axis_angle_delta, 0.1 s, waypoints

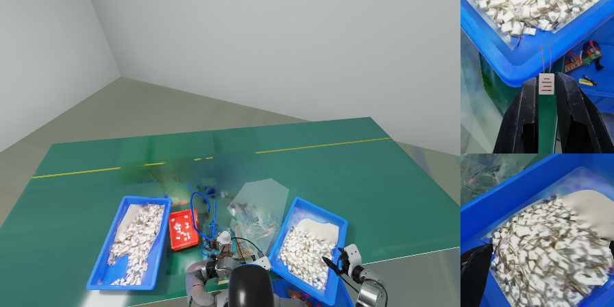R 205 -366 217, 72 37 -59, 39 -91 -9, 82. L 166 -111 106, 22 -76 -61, -95 -32 6, 9. Camera -49 69 1094, 67 -1 -74, 1 -100 2

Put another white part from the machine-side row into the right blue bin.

right position: 0.0 0.0 0.0; rotation: -0.46 -0.48 0.74 0.1
left position: 0.6 -1.7 0.5; rotation: 0.69 -0.33 0.65 1.5; gripper: 0.0
